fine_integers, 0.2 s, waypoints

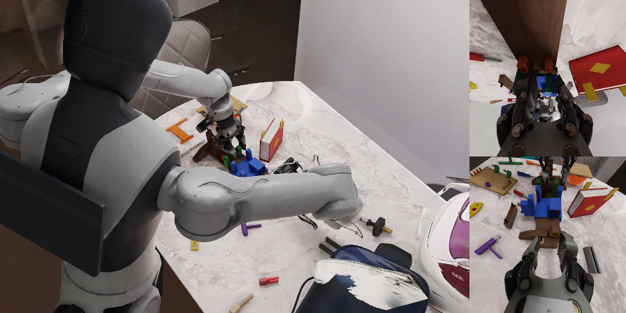R 454 -209 78, 29 87 -39, 96 -25 16, 37. L 520 -27 69, 3 -34 -94, 96 -25 13, 30. Camera -613 -669 1398, 60 35 -72, 50 -87 0
45412,-20854,7785,-16898,-14587,-12682,3746,52017,-2674,6867,22558,17067,-2639,2954

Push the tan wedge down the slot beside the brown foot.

43533,-21669,8731,-16444,-15733,-12275,2470,52383,-2048,8282,22487,17082,-2561,3022
